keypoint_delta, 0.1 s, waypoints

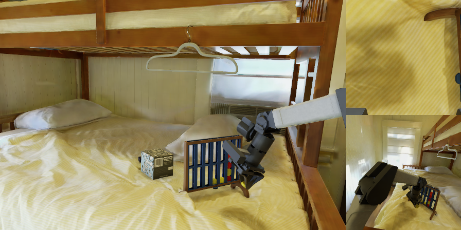R 268 382 760, -37 92 14, -32 -26 91, 28. Camera 482, 1 19 98, 100 -3 0

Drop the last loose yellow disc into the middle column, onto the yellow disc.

R506466496445471543471465533
